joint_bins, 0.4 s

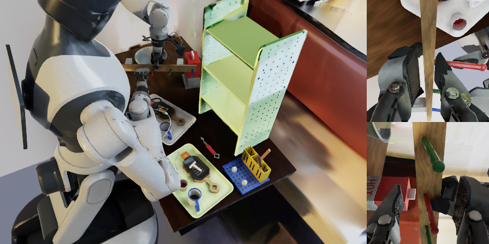R joints -58 -74 10 -105 -157 -6 18, 274 232 237, 44 90 -1, -4 3 100, 55. L joints 131 46 -128 -109 -33 10 -66, 346 243 252, -13 1 -99, -52 -85 6, 10. Camera -40 -735 1077, 31 57 -76, 88 -47 0

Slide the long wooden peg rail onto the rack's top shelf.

132 112 130 142 134 120 127 117 128 128 128 128 128 128 128 0
